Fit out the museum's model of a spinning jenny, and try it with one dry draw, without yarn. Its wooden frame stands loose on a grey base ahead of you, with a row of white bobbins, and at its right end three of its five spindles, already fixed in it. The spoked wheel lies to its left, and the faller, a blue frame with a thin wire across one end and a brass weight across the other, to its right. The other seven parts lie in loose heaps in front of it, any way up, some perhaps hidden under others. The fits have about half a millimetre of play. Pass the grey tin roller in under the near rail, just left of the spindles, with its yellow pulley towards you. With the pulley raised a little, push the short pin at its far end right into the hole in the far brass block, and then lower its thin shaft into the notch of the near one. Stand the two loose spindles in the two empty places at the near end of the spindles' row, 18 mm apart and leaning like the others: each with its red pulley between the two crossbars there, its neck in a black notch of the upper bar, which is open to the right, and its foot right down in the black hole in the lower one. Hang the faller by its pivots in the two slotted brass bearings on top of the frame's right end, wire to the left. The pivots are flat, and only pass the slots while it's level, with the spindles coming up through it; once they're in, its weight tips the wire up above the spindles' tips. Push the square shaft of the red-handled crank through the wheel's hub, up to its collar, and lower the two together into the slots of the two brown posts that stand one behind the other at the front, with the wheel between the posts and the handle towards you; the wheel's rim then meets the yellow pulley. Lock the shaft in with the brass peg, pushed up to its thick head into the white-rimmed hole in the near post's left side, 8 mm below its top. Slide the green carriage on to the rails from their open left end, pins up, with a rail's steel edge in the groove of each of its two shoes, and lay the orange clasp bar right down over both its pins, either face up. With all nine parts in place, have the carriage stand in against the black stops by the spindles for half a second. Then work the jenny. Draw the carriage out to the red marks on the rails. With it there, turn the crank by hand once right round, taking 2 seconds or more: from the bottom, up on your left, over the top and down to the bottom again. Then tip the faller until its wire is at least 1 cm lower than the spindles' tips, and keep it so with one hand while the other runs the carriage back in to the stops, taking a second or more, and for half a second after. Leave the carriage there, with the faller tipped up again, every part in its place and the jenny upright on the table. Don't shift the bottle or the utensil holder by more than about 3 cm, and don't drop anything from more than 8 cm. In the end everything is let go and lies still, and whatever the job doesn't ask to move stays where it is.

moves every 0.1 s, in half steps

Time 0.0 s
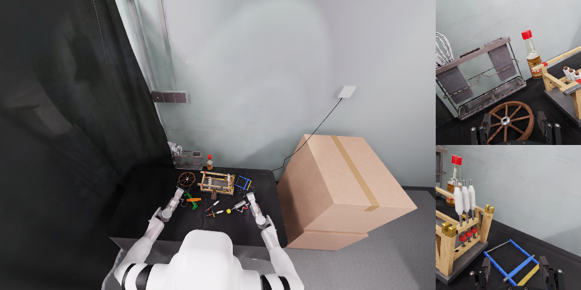C546 R560783408476512596592470526071e593754269 L450780416534509593588532465070e400755281

L521504486494504501491
L544508472490510501491
L572514449484518503480
L587520438478520504484
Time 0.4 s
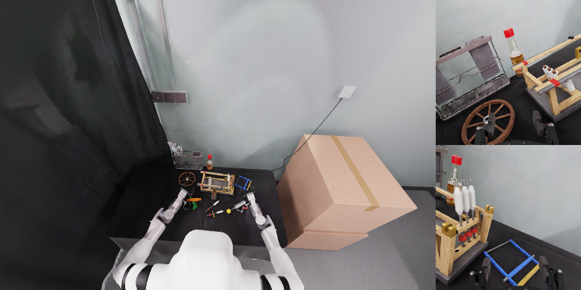C546 R560783408476512596592470526071e593754269 L460782409541518589584530455053e399754280

L598518431478522504484
L602518430478524502492
L602518428476524502495
L600516431476522504500
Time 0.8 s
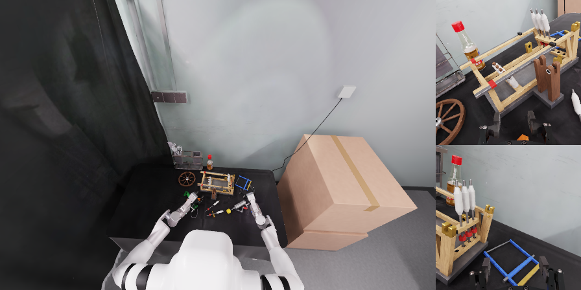C546 R560783408476512596592470526071e593754269 L480787395554534577575523438042e399755279

L604512430478524502500
L604510432478524502500
L602512432478524504500
L604510432478524502500
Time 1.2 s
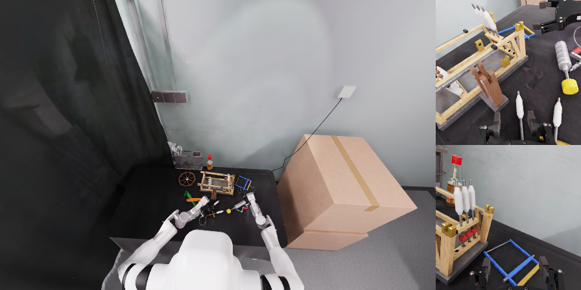C546 R560783408476512596592470526071e593754269 L500791381564548560563513423041e403756283

L602512432476522502500
L602512432476522502500
L583508446484518501500
L563506462488514501500
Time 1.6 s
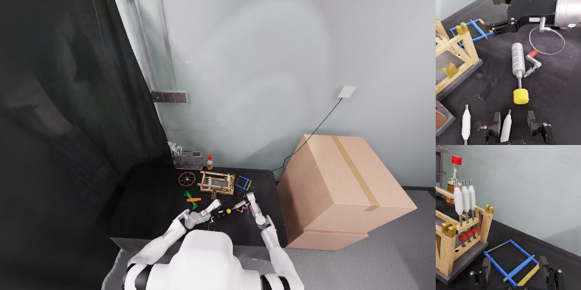C546 R560783408476512596592470526071e593754269 L518794368570556543551502414041e411758288

L530504481492508501500
L512498495
hold
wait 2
L511508505
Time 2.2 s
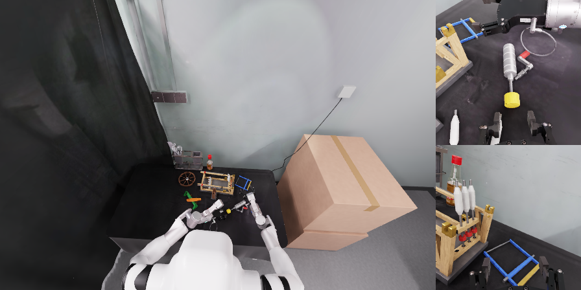C546 R560783408476512596592470526071e593754269 L521794367571558540549500413041e413758290

L521516512
L532522517
L536526521
L532524519
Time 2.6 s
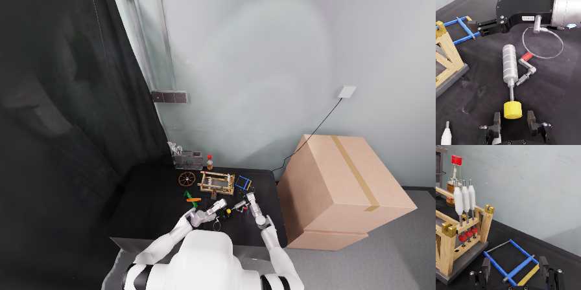C546 R560783408476512596592470526071e593754269 L527799370571558540549499413041e418759293

L528520518
L519514512
L515510507
L508504503
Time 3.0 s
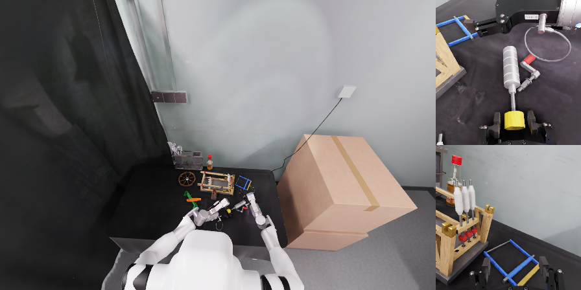C546 R560783408476512596592470526071e593754269 L530802372571558540549499413041e422759295

hold
L500500502502500502460
L500500502502500502460
L500500500502500500472
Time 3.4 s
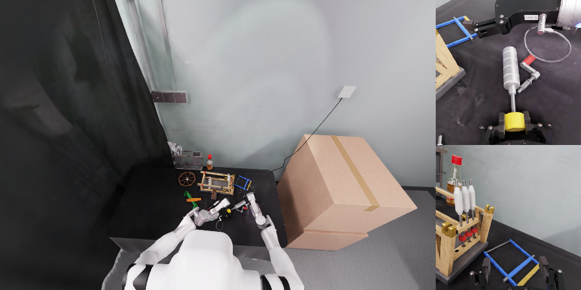C546 R560783408476512596592470526071e593754269 L531802373571558540549500413027e423759295

L500500500500500500473
L500500500500500500473
L500500500500500500473
L500482500
L500464500
L500442502
L499432506
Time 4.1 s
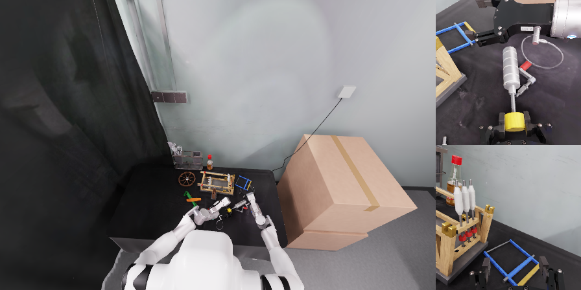C546 R560783408476512596592470526071e593754269 L531795372571558540549500413027e422759295

L499454506
L499480506
L496496504
L498496504
L498496504
L498496504
L498496504
L498496504
L500496504
L500496502
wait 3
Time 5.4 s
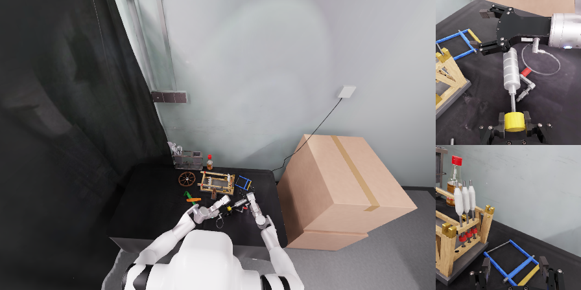C546 R560783408476511596592470526071e593754269 L531791372571558540549500413028e421759295

hold
L470498499495486492490
L438498498491472487490
L417506490484454479490
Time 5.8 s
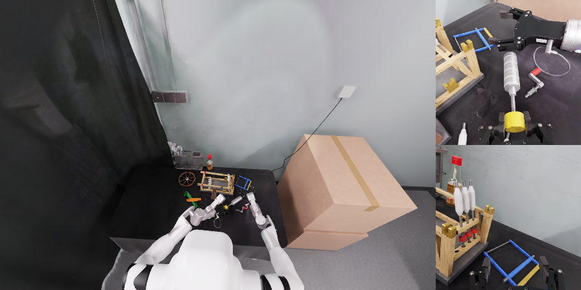C546 R560783408476511597592470526071e593754269 L522789374568554549562494422028e420761287

L416508480479444472490
L439512471477442468490
L461510471477442468490
L483506469477442466490
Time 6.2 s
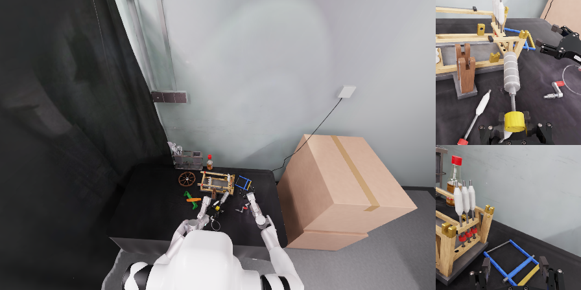C546 R560783408476511597592470526071e593754269 L510788372553548570584469456028e426765263

L489506471477442466490
L497506472480456474490
L502506478484468481490e529492465
L505504488493484489490e499498492
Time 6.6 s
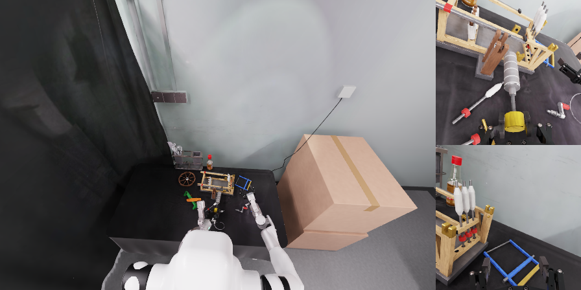C546 R560783408476511597592470526071e593754269 L507788369539548579586451488028e438764250

L511504487
L507506491
L507506491
L509506491
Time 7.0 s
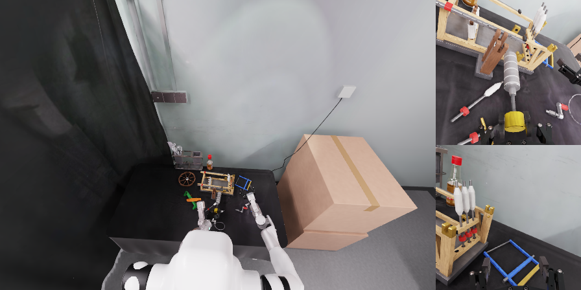C546 R560783408476511597592470526071e593754269 L508788369539548579586450488028e437764250

L509506491
L505504493
L502502498
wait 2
L505498508506496499490
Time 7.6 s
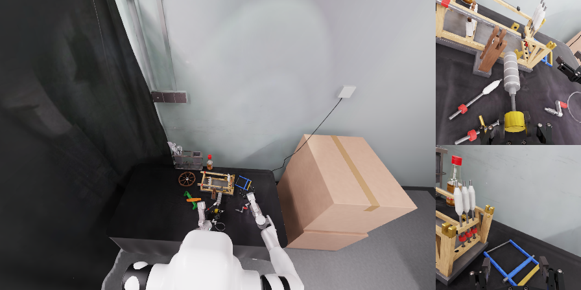C546 R560783408476511597592470526071e593754269 L508789368539548579586450488028e437764250

L509494515514492499490
L519494532512494497490e494508539
L526494548e496512565
L526488560
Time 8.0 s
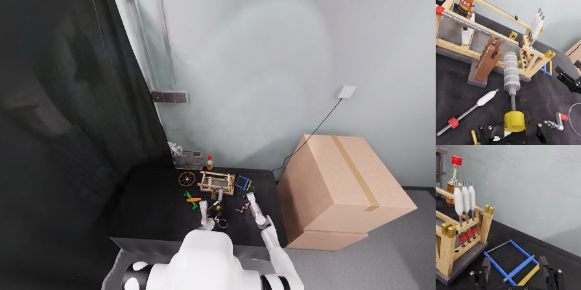C546 R560783408476511597592470526071e593754269 L512788375537543582586450488028e437765257

L528484560
L529488558e511504573
L525492558e503502580
L523492556498500504490
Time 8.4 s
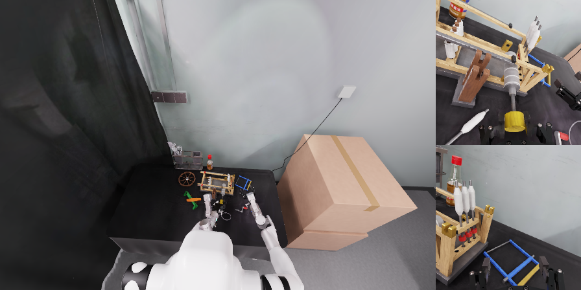C546 R560783408476511597592470526071e593754269 L518787386537543582586450488028e440766270

L521490552492500503490
L513490535e501494554
L503488532492498501490e493492557
L501492532486500505490
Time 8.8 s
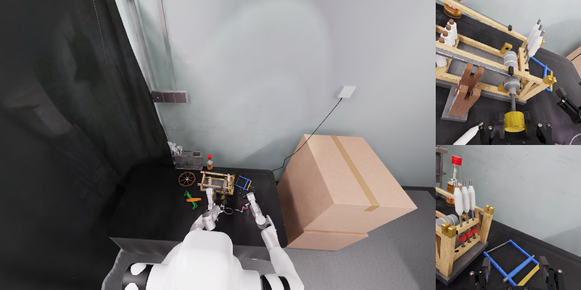C546 R560783408476511597592470526071e593754269 L521787392536550579586450492028e442765281

L503488530488500503490
L500492526492498501490e496490543
L500498522e486490543
L500498520498500504490
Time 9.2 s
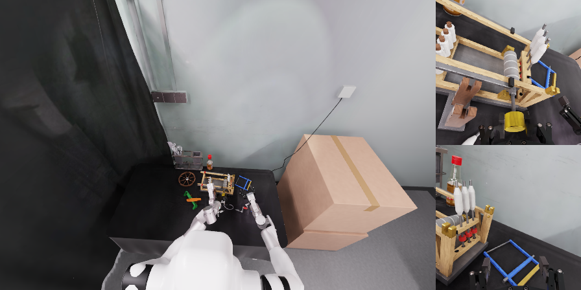C546 R560783408476511597592470526071e593754269 L521786396535555576587451495028e442763288

L501504510502500502490
L503506506506498499490
L500512500e475496516
L500512498504500500490e470496519
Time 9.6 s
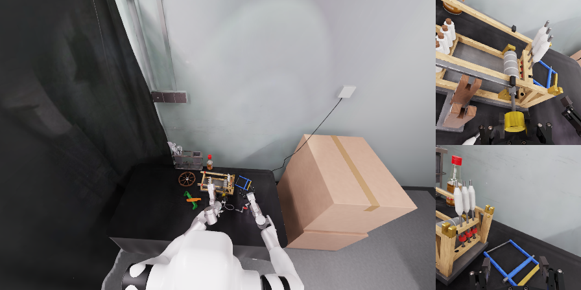C546 R560783408476511597592470526071e593754269 L522788397535553577587450495028e440762290

L496506504508500501490
L500502504
hold
hold
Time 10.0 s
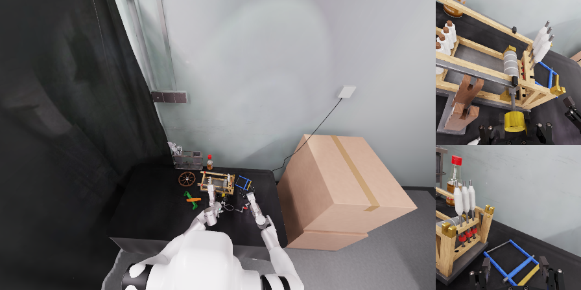C546 R560783408476511597592470526071e593754269 L521789397535551578587451494028e438762291

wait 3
L500496504498502500490
L500498504
L498498504
L498500504e489496513
